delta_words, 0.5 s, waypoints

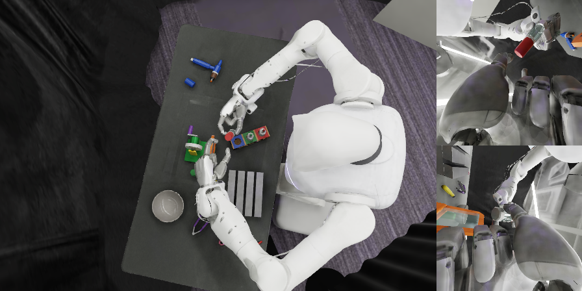R 56 1227 308, 12 4 -99, 95 -28 11, 26, tips -50 -72 198, -49 -107 196, -28 -72 101, -7 -73 95, 13 -82 86. L 12 1146 235, 52 29 80, -83 -7 56, 39, tips -50 66 197, -48 115 197, -26 75 101, -7 77 96, 12 80 85. Camera 1402, 0 98 21, 100 0 0

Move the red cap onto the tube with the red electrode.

R right 0 close 14t500501500i500500500m500500500 L right 26 down 17 away 37 tipaway 2 ccw 1 open 3t500500500i500499500m500500500
